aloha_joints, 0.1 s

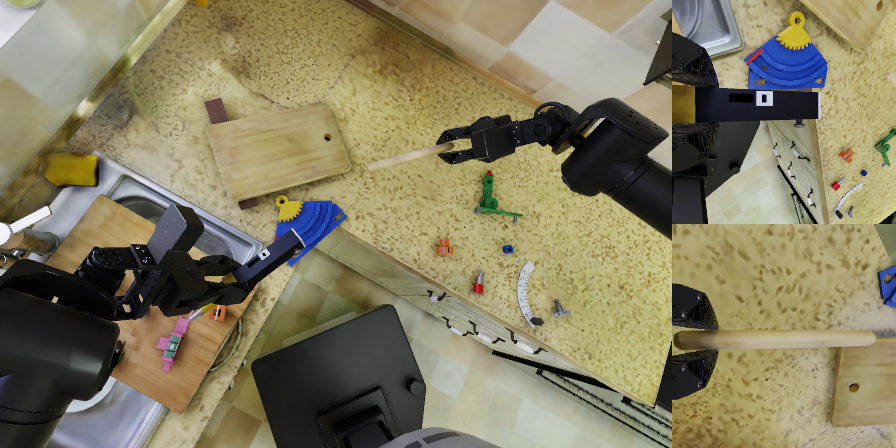R joints -74 -68 87 -86 -15 9 49, 543 -367 91, 33 28 -90, 94 -5 33, 19. L joints -73 58 -73 -104 54 59 -54, 413 139 151, -15 -62 -77, -89 -26 38, 32. Camera 363 79 799, 13 -20 -97, -36 -92 14
[-1.269, 1.011, -1.268, -1.817, 0.949, 1.023, -0.944, 0.35, -1.299, -1.190, 1.525, -1.505, -0.257, 0.160, 0.862, 0.21]

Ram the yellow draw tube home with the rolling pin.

[-1.269, 1.011, -1.268, -1.817, 0.949, 1.023, -0.944, 0.00, -1.304, -1.170, 1.525, -1.446, -0.274, 0.146, 0.905, 0.00]
